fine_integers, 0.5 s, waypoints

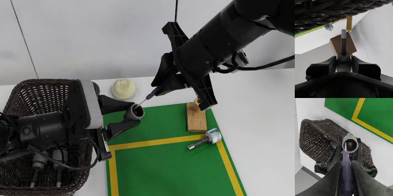R 370 -85 240, 27 51 -81, -85 -28 -45, 10. L 388 -29 155, 30 -92 -25, 90 18 40, 30. Camera 5 -9 583, 70 -10 -71, -14 -99 0
36953,-8471,23989,-21151,13769,754,1044,38763,-2896,15509,13898,12400,-5761,2958

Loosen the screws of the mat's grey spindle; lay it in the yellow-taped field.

36927,-8242,23626,-22514,11654,19,0,38572,-2998,15630,13902,12239,-5894,0
